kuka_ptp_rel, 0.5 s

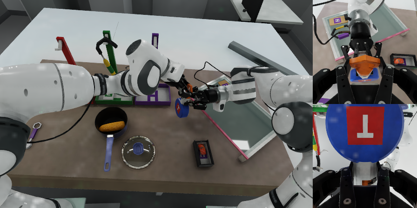R joints -7 24 4 -115 74 79 38, 495 -160 196, -27 96 0, -96 -27 -1, 39. L joints -14 15 -38 -104 -32 151 59, 495 -165 279, 11 -70 -70, -99 -17 0, 59. Camera 5 0 851, 57 -2 -82, 4 -100 5

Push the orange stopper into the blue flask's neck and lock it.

R: PTP_REL {A1 -0.06, A2 0.06, A3 0.00, A4 -0.14, A5 0.17, A6 -0.19, A7 -0.26}
R: GRIP(70.3)
L: PTP_REL {A1 0.05, A2 0.10, A3 0.05, A4 0.26, A5 0.07, A6 -0.53, A7 -0.52}
L: GRIP(18.3)
